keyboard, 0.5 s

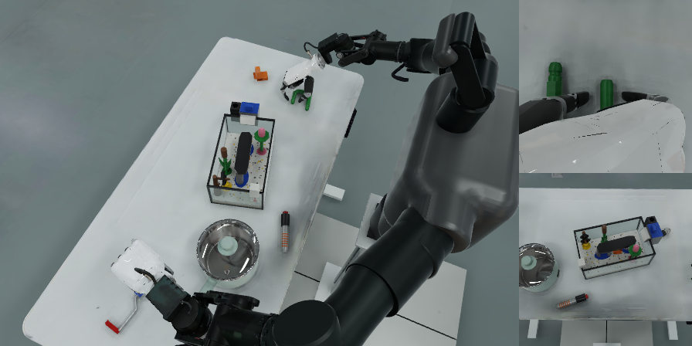R 121 991 888, -11 86 -49, -97 0 22, 34, tips -30 97 192, -31 164 205, -32 117 142, -51 122 141, -69 129 139. L -240 801 258, -10 90 42, -76 -34 55, 47, tips 11 91 200, 12 166 210, 20 115 147, 38 118 146, 56 125 146. Camera 1002, 0 86 51, 100 0 0

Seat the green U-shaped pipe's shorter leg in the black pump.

R> d1 f1 w1 x34 thumb 0 9 -1 index 0 -9 -3 L> z2
